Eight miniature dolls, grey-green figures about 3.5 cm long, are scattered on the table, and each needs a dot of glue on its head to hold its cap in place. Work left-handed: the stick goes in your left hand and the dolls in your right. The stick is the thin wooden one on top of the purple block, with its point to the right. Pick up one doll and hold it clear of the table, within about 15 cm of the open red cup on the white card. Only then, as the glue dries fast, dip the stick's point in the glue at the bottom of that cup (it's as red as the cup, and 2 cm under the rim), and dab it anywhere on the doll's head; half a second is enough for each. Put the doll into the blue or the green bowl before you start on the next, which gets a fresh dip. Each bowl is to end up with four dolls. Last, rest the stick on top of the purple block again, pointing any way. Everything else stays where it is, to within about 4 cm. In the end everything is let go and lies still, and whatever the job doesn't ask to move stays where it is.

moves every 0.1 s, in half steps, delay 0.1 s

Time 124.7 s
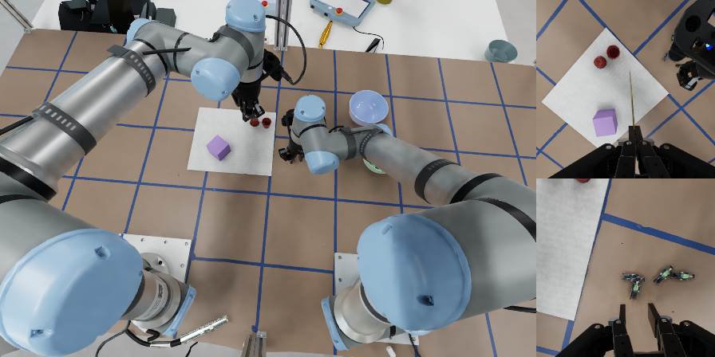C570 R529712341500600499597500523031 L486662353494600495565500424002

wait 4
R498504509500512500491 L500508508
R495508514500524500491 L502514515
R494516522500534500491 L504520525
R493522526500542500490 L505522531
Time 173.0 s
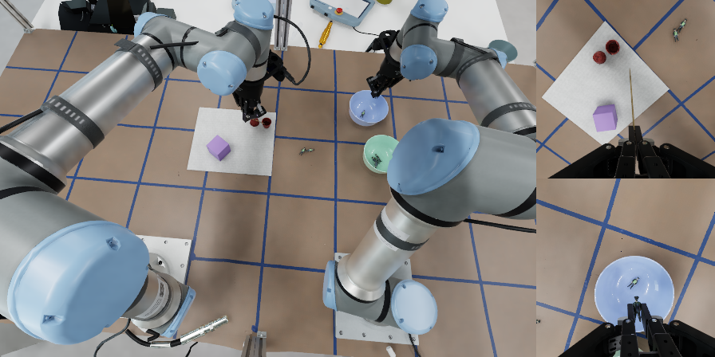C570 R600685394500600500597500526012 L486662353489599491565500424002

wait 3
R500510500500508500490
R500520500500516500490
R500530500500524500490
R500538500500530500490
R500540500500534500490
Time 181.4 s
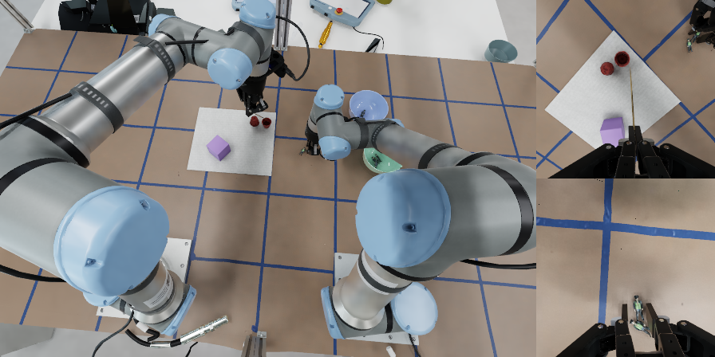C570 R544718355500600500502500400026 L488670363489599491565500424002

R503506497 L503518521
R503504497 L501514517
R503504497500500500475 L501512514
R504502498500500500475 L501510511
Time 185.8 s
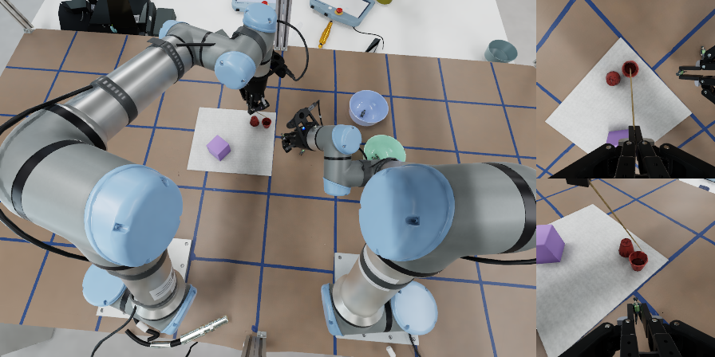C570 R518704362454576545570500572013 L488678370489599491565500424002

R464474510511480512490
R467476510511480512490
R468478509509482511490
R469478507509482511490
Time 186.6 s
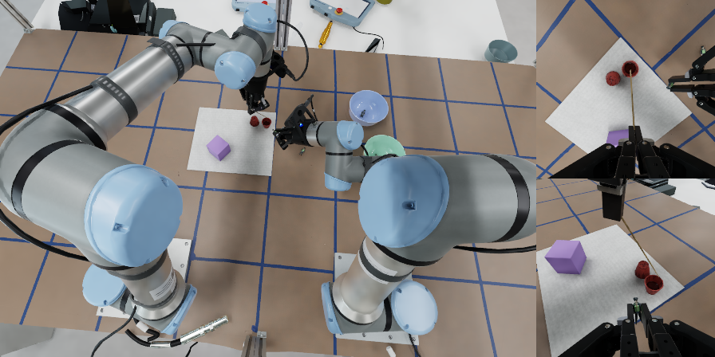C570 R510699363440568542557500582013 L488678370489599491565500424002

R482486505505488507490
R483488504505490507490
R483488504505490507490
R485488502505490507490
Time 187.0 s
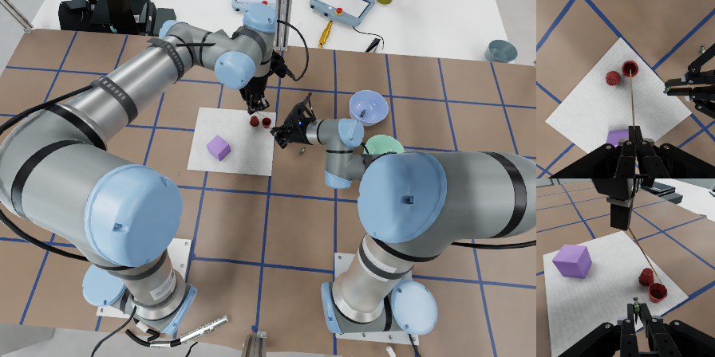C570 R507698364435565540553500585013 L488678370489599491565500424002

R486490504505490507490
R486490504503492505490
R488490505503492505490
R489492503502492504490
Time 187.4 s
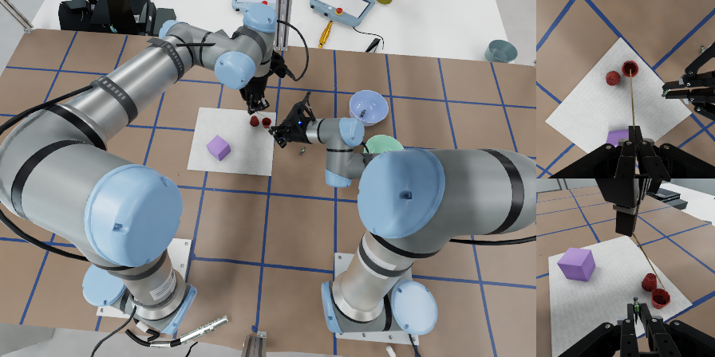C570 R506697364432562538549500587013 L488678370489599491565500424002

R489492503502494504490
R492492503502494504490
R492492503502494504490
R492494503502494504490
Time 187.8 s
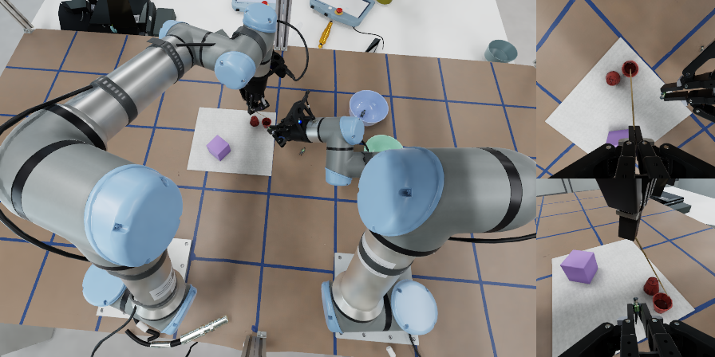C570 R505696364430561537547500588013 L488678370489599491565500424002

R492494503502494504490
R492494503502494504490
R490494502502494504490
R490494502502494504490
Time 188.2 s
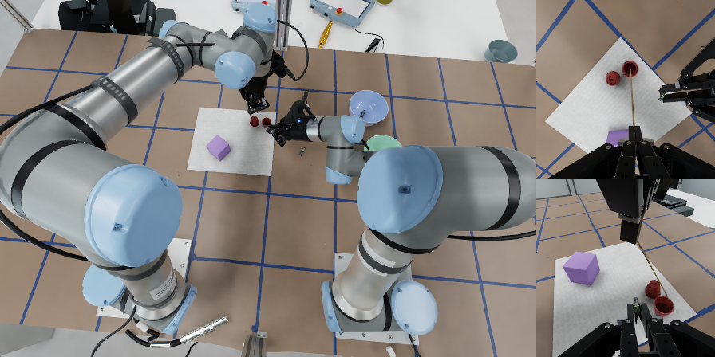C570 R504695365428560536545500589013 L488678370489599491565500424002

R490494502502494504490
R492494503502494504490
R493494502
R496494502
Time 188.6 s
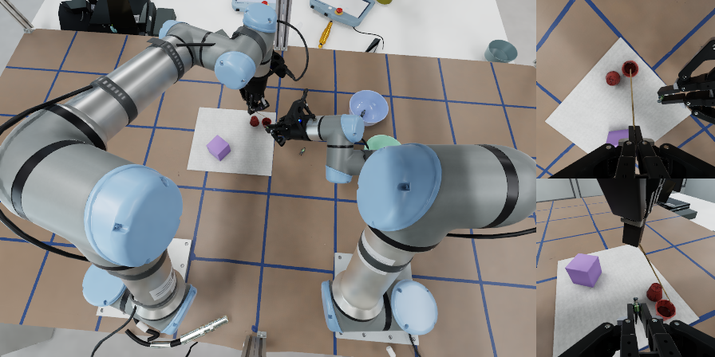C570 R503695365426558534542500591013 L488678370489599491565500424002

R496496502
hold
hold
hold
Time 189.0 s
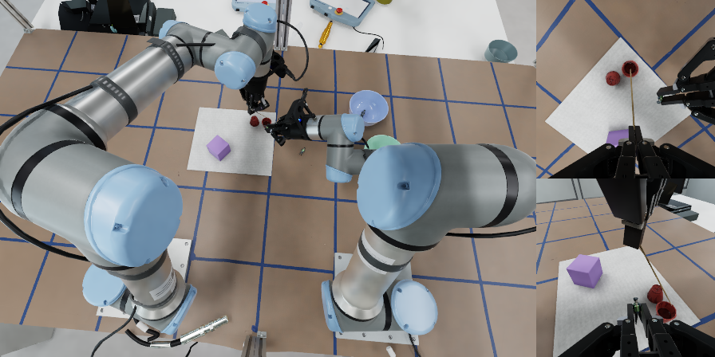C570 R502694365426558534542500591013 L488678370489599491565500424002

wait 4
L500508500
L500518500
L500526500
L500532500
L499536499
L499536499
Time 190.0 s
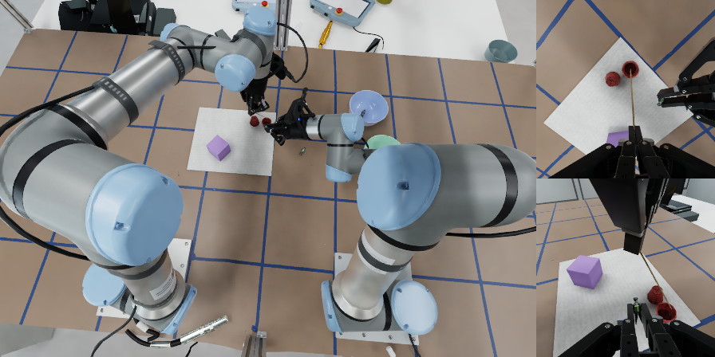C570 R502694365426558534542500591013 L489680370489599492565501424002

L499538499
L500538500
L500538500
L499536501
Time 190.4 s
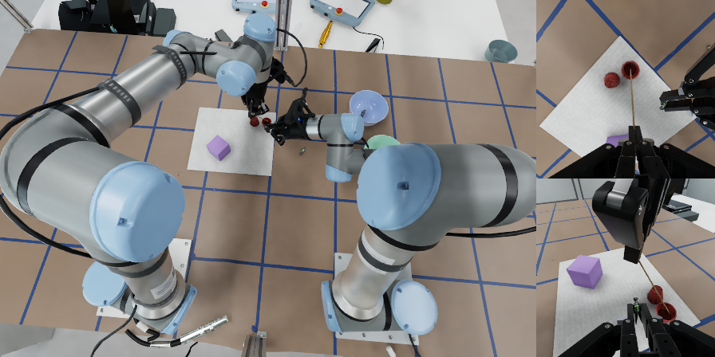C570 R502694365426558534542500591013 L489684370489599492565501424002

L500528500
L500522500
L499514499
L499510499
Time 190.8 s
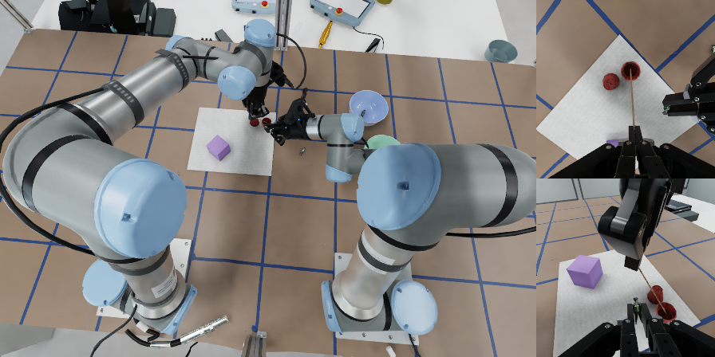C570 R502694365426558534542500591013 L489687370489599492565501424002

L499506499
L500504500
L499478501
L499450501
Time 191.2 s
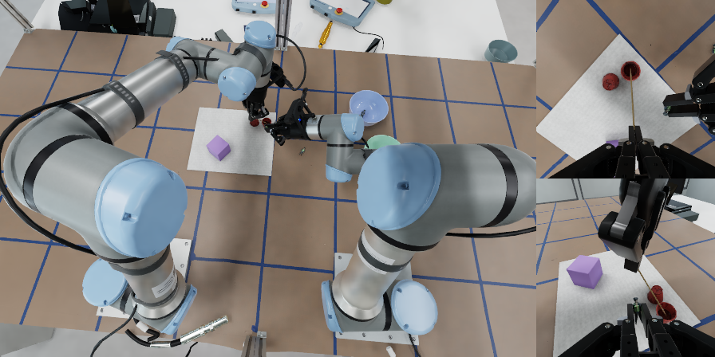C570 R502694365426558534542500591013 L489688370489599492565501424002

L493408481
L488370460
L479356427
L472352402
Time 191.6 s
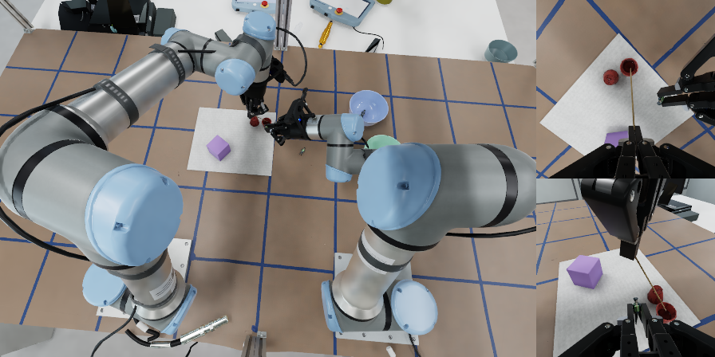C570 R502694365426558534542500591013 L488679368489599491565500424002

L477386415
L479408419
L479424427
L486444447
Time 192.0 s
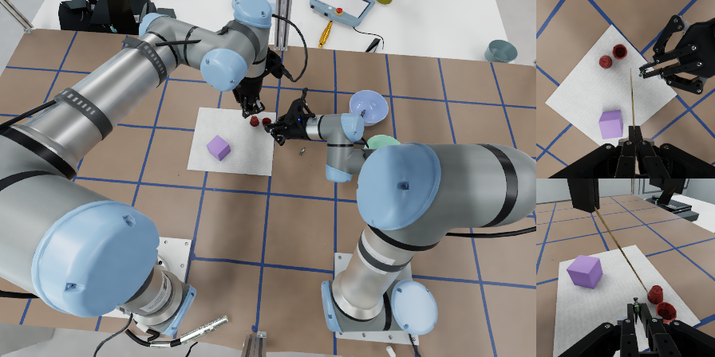C570 R502694365426558534542500591013 L485664357489599491565500424002

L490462464
L495476479
L497488489
L500492494
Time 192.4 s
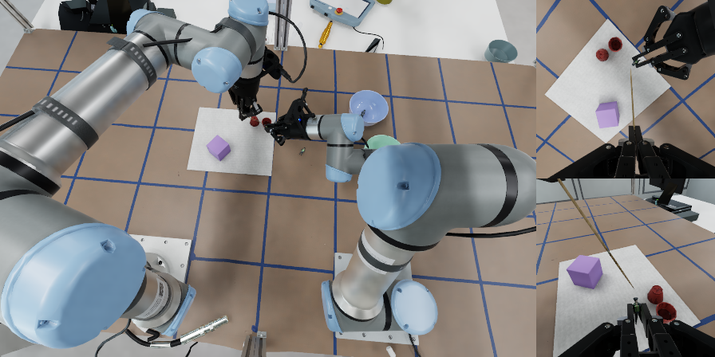C570 R502694365426558534542500591013 L483659353489599491565500424002

L500494497
L500496497
hold
hold
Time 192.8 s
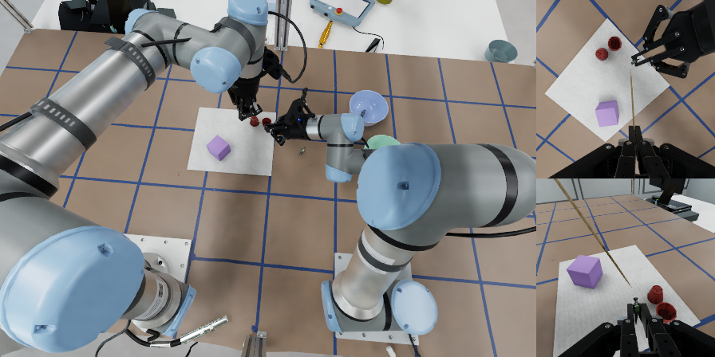C570 R502694365426558534542500591013 L483659352489599491565500424002

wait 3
L503504500
L504504501
L507506501
L509506502
L509508502
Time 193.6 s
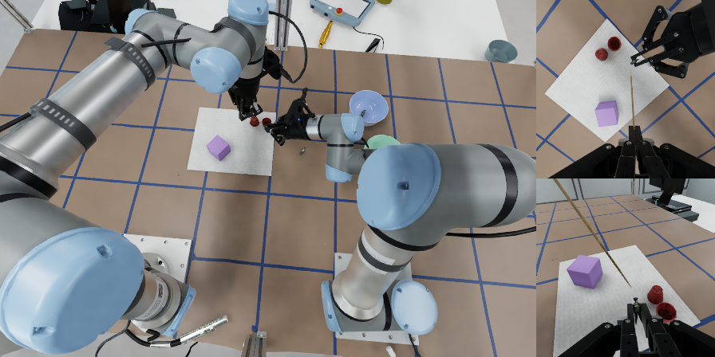C570 R502694365426558534542500591013 L484659352489599491565500424002

L509508502
L507506504
L506506503
L506506503
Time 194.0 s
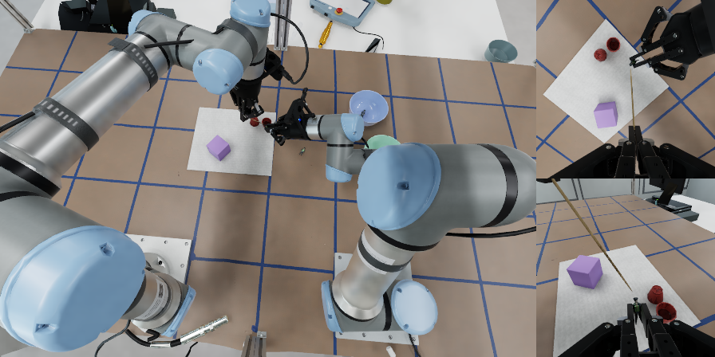C570 R502694365426558534542500591013 L484660352489599491565500424002

L506506503
L504506501
L504508501
L501508501
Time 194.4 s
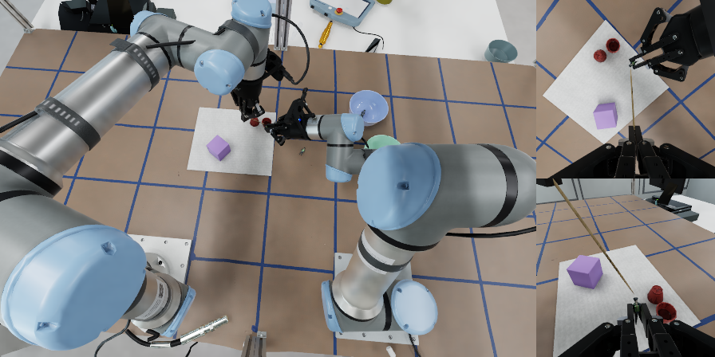C570 R502694365426558534542500591013 L485660352489599491565500424002

L501508501
L500510500
L500508500
L500510500
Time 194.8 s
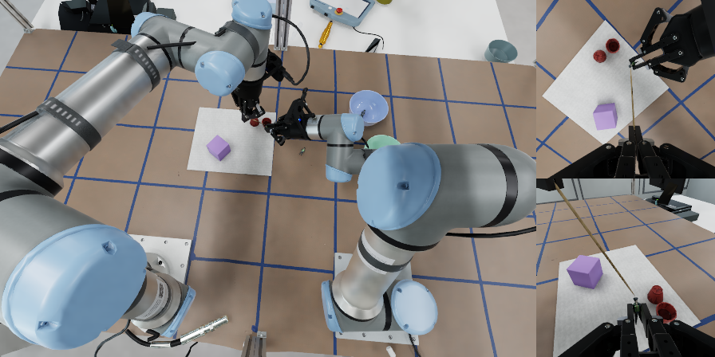C570 R502694365426558534542500591013 L485661352489599492565501424002

L500510500
L500510500
L500508500
L500508500
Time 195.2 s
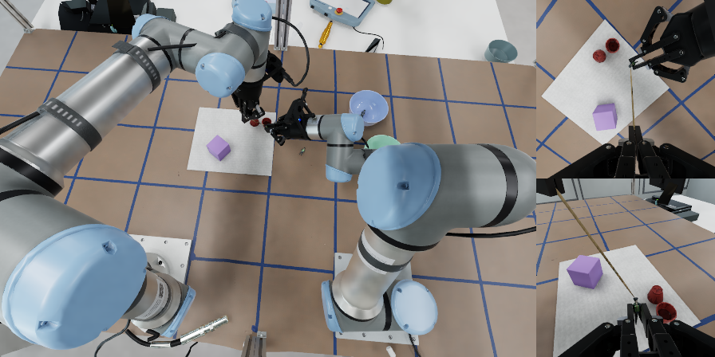C570 R502694365426558534542500591013 L485662352489599492565501424002

L500506500
L500504500
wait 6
L501502501
L501502501
hold
hold
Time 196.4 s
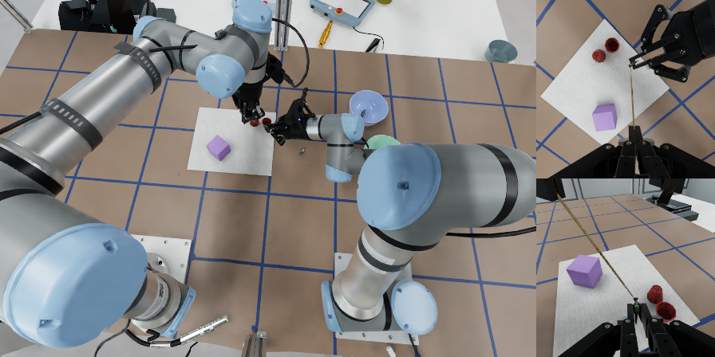C570 R502694365426558534542500591013 L485663352489599491565500424002

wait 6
R506500505499502499490
R520506523496506496490
R544514547491512489490
R575524578485520481490
R609532603477526474490
R643534623473532467490
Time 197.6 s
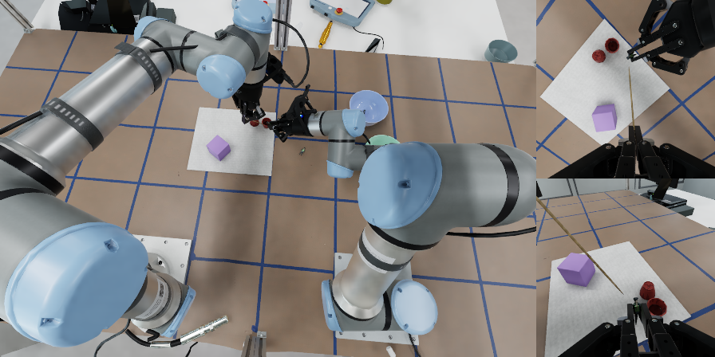C570 R508696371430562535546502589013 L485663352489599491565500424002

R674534629467538462490
R704530629461542457490
R729522619456544453490
R683514586464534462490
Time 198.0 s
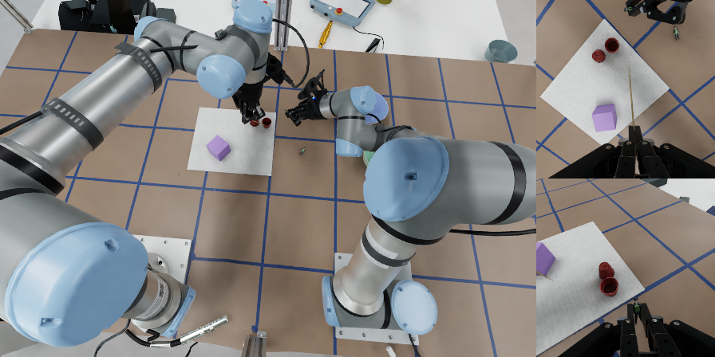C570 R525699385444575536558505581013 L485663352489599491565500424002

R697504571462532461490
R708490555461532460490
R730478543457534456490
R745462526454534453490
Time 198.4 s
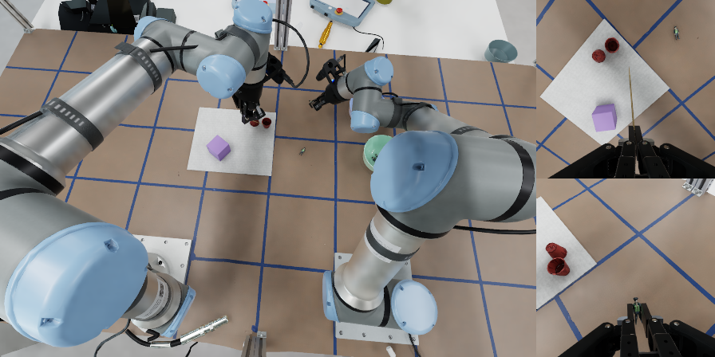C570 R553699397466590528572506570013 L485663352489599491565500424002

R745450508454534453490
R735438490454530456490
R714434477457526458490
R685434470463522464490
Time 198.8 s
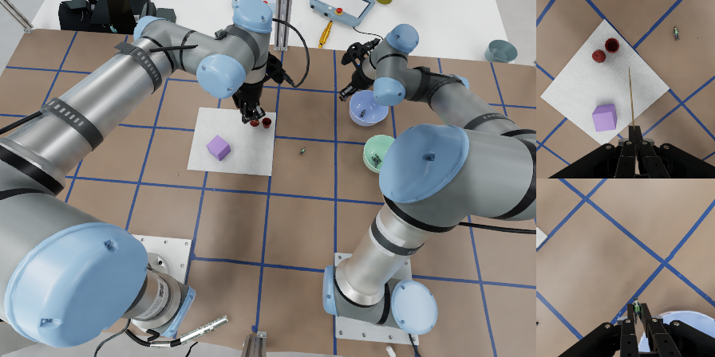C570 R578694398484598515580504560013 L485663352489599491565500424002

R650442468469516472490
R610454473476512479490
R573470479485508487490
R545484486491504492490
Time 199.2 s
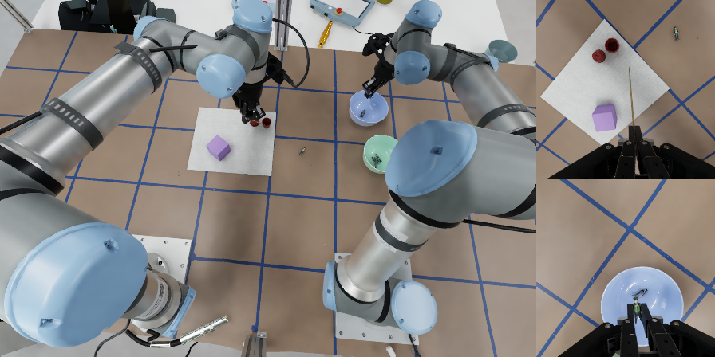C570 R597687395497600503585501553013 L485663352489599491565500424002

R524494492494502495490
R514498494
R508500497
R505502497
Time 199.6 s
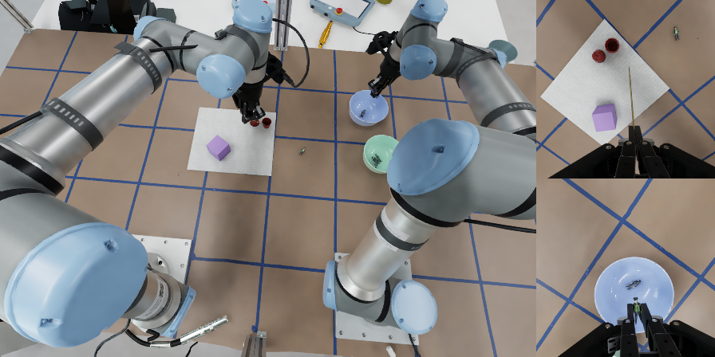C570 R600685394500600500585500552013 L485663352489599491565500424002

R505502497
R504502498
hold
hold
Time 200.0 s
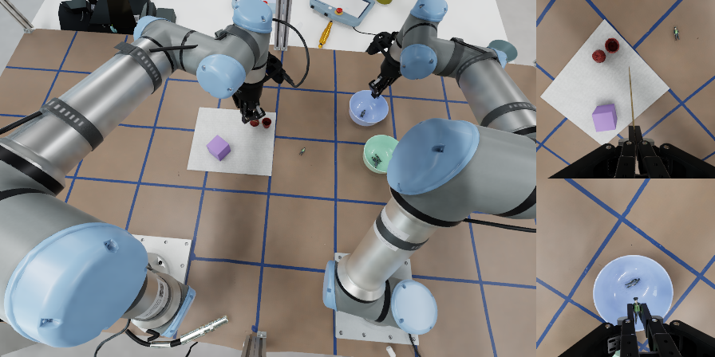C570 R601685394500600499585500552013 L485663352489599491565500424002

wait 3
R499510501501506501490
R499522501501512501490
R499532501501518501490
R499540499500520500490
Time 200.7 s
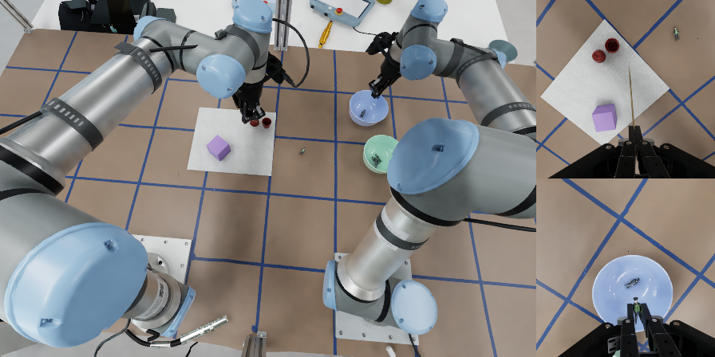C570 R601686394500600500586500550013 L485663352489599491565500424002

R499544499500522500490
R499544499500522500490
R499546499500524500490
R499546499500524500490
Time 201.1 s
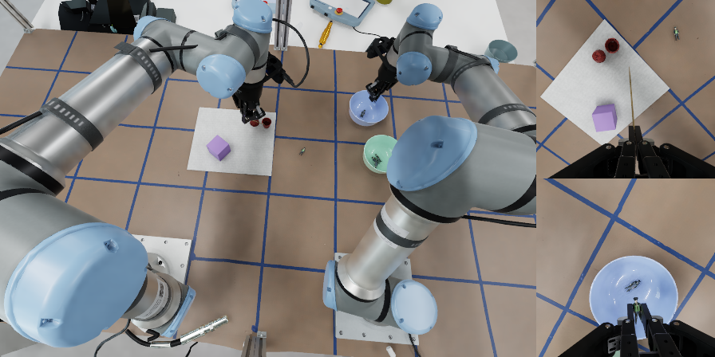C570 R601692394500600500591500541013 L485663352489599491565500424002

R499546499500524500490
R499546499500524500490
R499546499500524500490
R499546499500524500490
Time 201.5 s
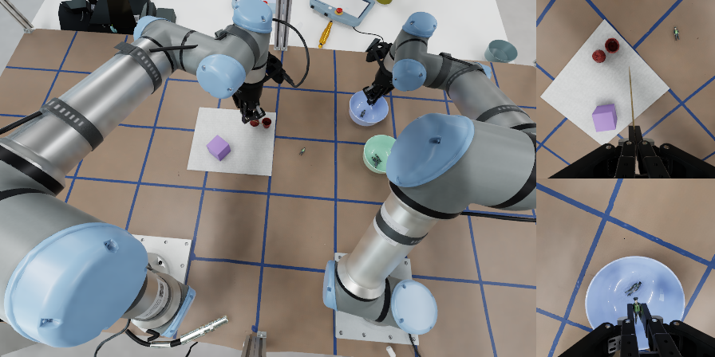C570 R601697394500600500594500533013 L485663352489599491565500424002

R499546499500524500490
R499546499500524500490
R499546501500522500490
R499546501500522500490
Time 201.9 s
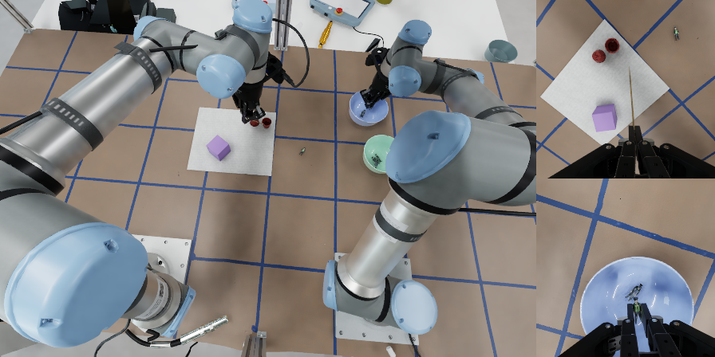C570 R601702394500600500597500523013 L485663352489599491565500424002

R499546501500522500490
R499546499500524500490
R499546499500524500490
R499546499500524500490
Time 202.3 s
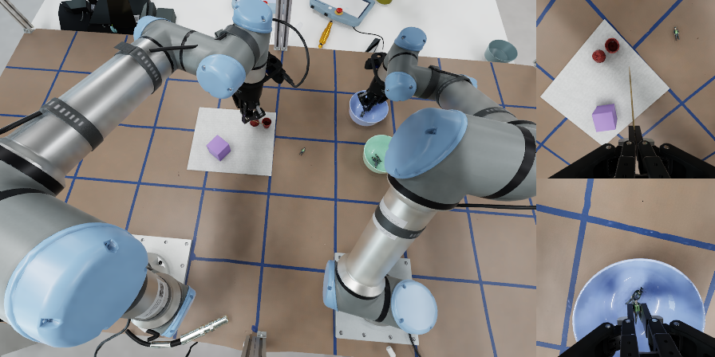C570 R601707394500600500599500514013 L485663352489599491565500424002

R499534499500518500518
R499522499500512500518
R499486499500516500518
R499452499500522500518
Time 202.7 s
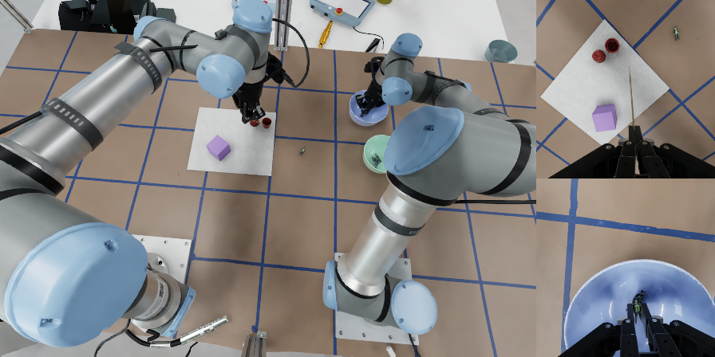C570 R601712394500600500600500506015 L485663352489599491565500424002

R487408491500528500513
R474366484500532500500
R463364478500534500500
R456372474500536500500
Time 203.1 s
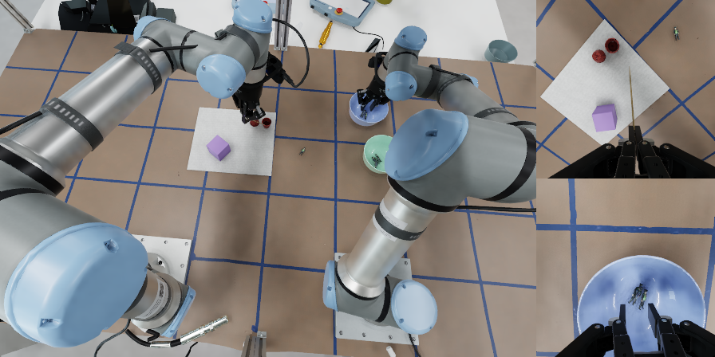C570 R600703393500600500600500494031 L485663352489599491565500424002

R465406479500528500500
R476438484500518500500
R487462491500510500500
R493478496
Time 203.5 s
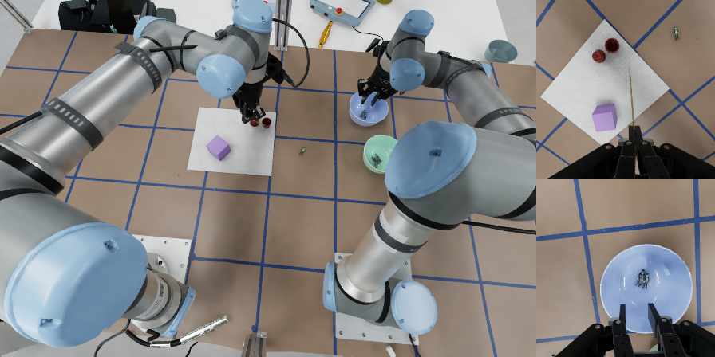C570 R595692390500600499598500482031 L485663352489599491565500424002

R496486499
R497490500
R497492500
R500496500
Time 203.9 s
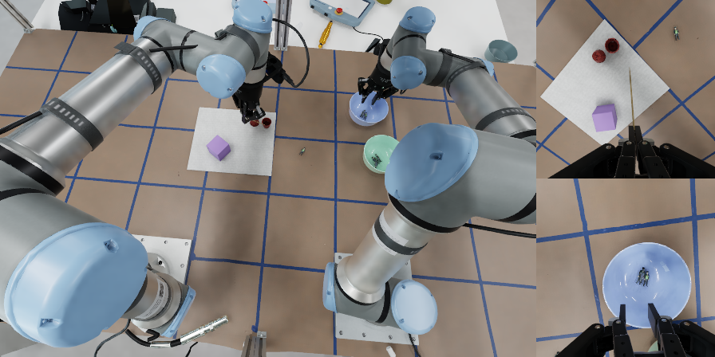C570 R595690390500600499598500480031 L485663352489599491565500424002

hold
hold
hold
hold
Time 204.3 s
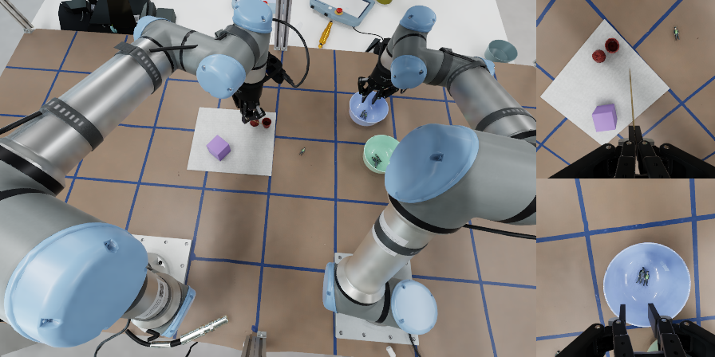C570 R595689390500600499598500481031 L485663352489599491565500424002

R490506496
R458516487500506500500
R413532468500514500500
R361548445500522500500
R317564419500530500500
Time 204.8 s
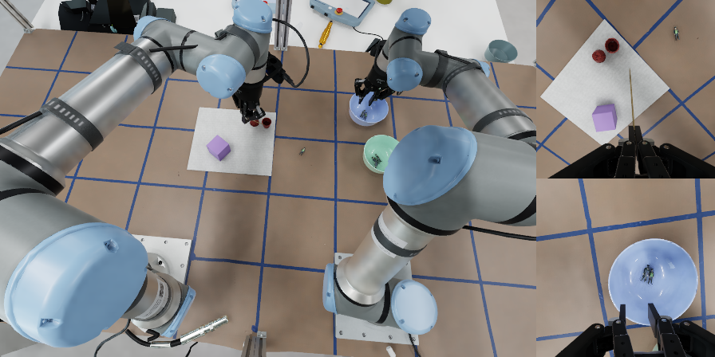C570 R590691388500600499598500479031 L485663352489599491565500424002

R286576391500534500500
R328562407500528500500
R321566388500530500500
R323568371500532500500
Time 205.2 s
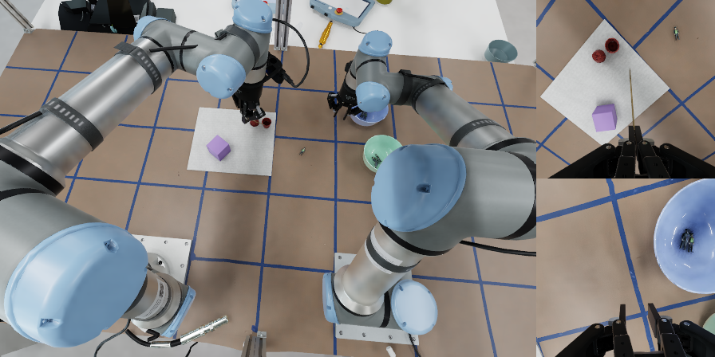C570 R568699378500600500594500467031 L485663352489599491565500424002

R318570353500534500500
R327568345500534500500
R353560355500530500500
R392546384500524500500
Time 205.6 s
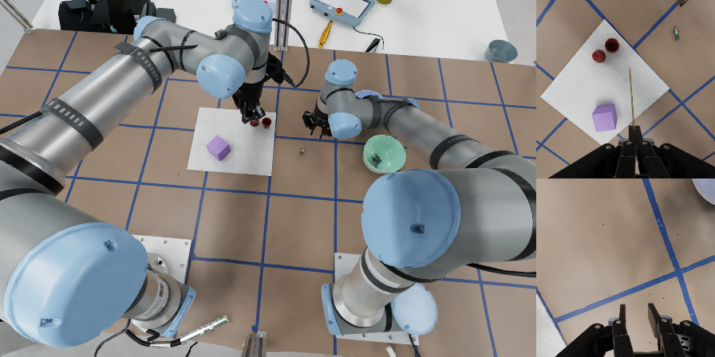C570 R544708360499600500588500453031 L485663352489599491565500424002

R431530422500516500500
R459518453500510500500
R479510476
R489504488
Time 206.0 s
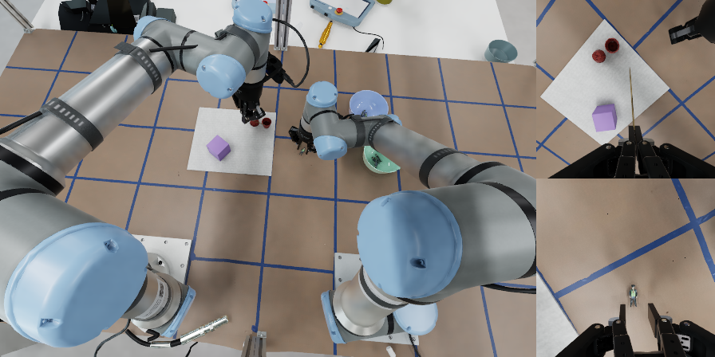C570 R536711351499600500585500448031 L485663352489599491565500424002

R495502493
R498502496
hold
hold
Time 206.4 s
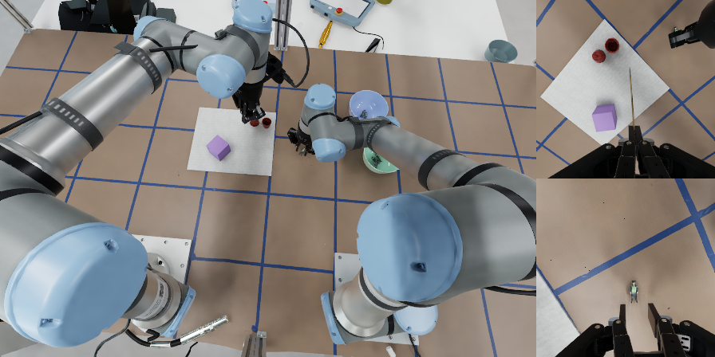C570 R535711350499600500585500447031 L485663352489599491565500424002

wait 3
R503504508500500500491 L502506510
R506508514500502500491 L502512518
R510514519500502500491 L504518528499500501498
R511520523 L505520534
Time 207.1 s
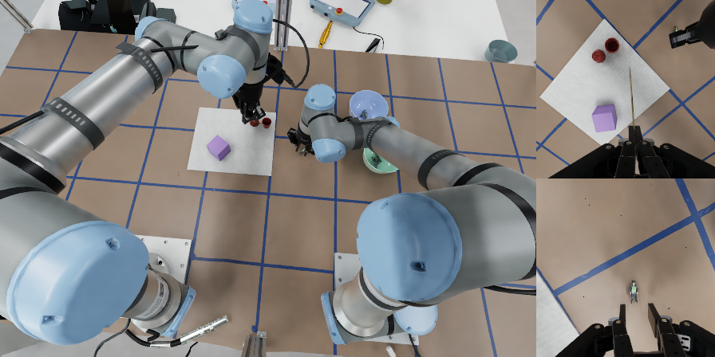C570 R535712350499600500585500447027 L485664353489599491565500424002

R508526521 L506522538
R507530517 L506522538
R503532511 L506522538
R503532508 L506522538499500501498
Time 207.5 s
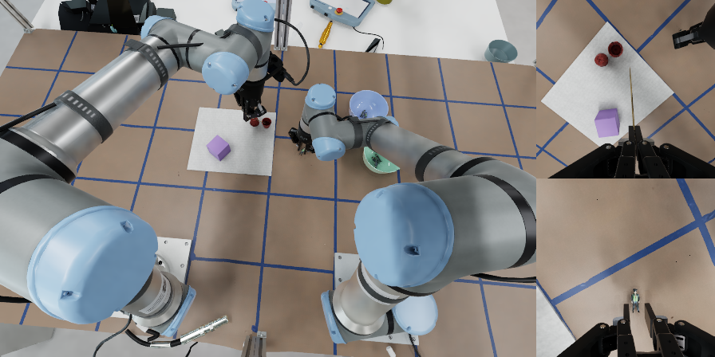C570 R536714352499600500584500446022 L486666357489599490565500424002

R502526504 L506522538
R501522501 L505522539
R503516500 L506524538
R503512500 L506526538
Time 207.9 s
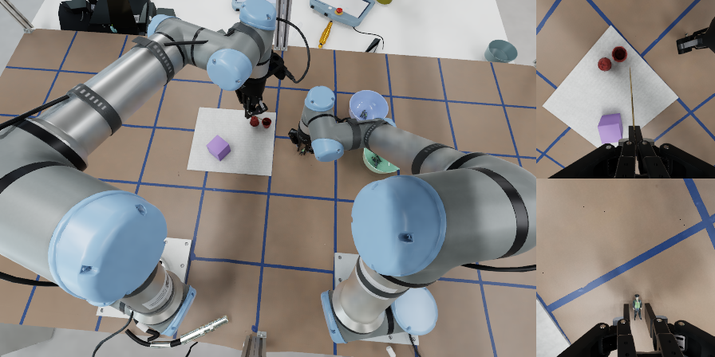C570 R537717353499600500584500446022 L487669361488599490565500424002

R501508499 L505522534
R501506499 L504520528499500501498
R500504500 L504514522
L504510517
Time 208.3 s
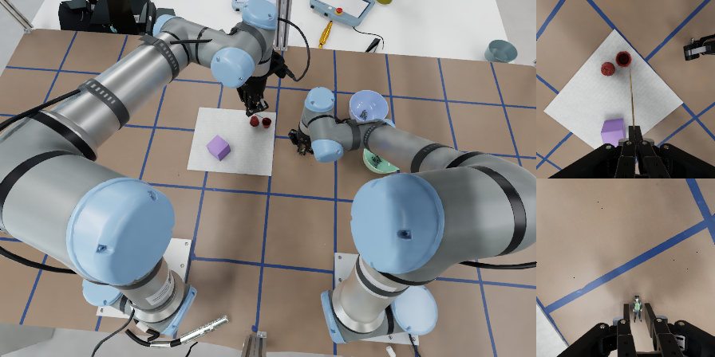C570 R537718353499600500584500446022 L488672365488599489565500424002

R500502500499502499479 L502508513
R501502501500502500479 L502506513
R501500501500502500479 L501506511
L502506510499500501498
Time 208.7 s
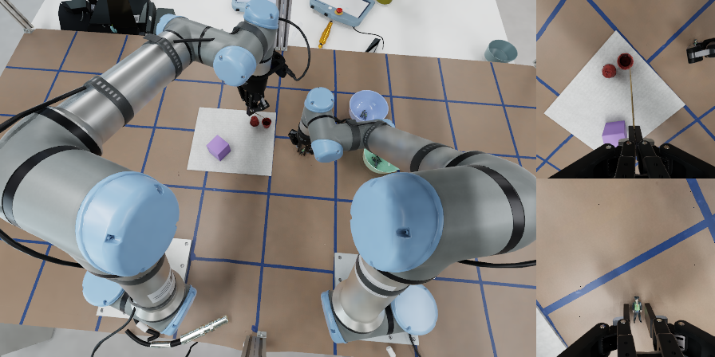C570 R537719353500600500584500446017 L488674366487599489565500424002

R500490500500500500488 L502506510
R500480500500500500488 L502506510
R500468500500500500488 L502504510
R499456501 L502504510
